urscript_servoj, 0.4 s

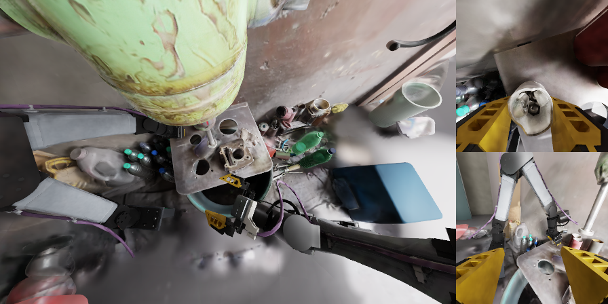R joints 82 94 20 78 11 -8, 87 31 194, 33 94 8, 93 -34 12, 81. L joints -15 104 55 -19 -7 -16, 371 282 16, 39 3 -92, 5 -100 -1, 47. Camera 69 -11 551, 37 5 -93, 7 -100 -3
servoj([1.4304, 1.6336, 0.3539, 1.3628, 0.1991, -0.1370]) # right
rq_move(32) # right
servoj([-0.2667, 1.8208, 0.9592, -0.3280, -0.1303, -0.2813]) # left
rq_move(126) # left

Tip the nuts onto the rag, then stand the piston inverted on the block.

rq_move(29) # right
servoj([-0.2642, 1.8200, 0.9828, -0.3332, -0.1300, -0.2882]) # left
rq_move(173) # left
